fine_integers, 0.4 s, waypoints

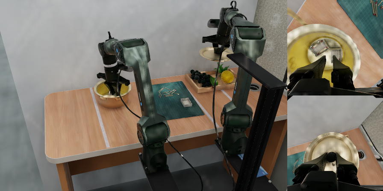R 399 -280 194, 45 -14 -88, -31 -95 0, 22. L 397 206 45, -1 -11 -99, -75 -66 8, 20. Camera -690 379 734, 81 -23 -54, -27 -96 0
39864,-27971,19371,29473,-4645,7307,2183,39744,20612,4482,27730,-12496,573,1950

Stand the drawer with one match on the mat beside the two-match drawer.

39872,-27948,19368,29481,-4660,7314,1076,39198,20392,2238,27453,-12303,-168,2004
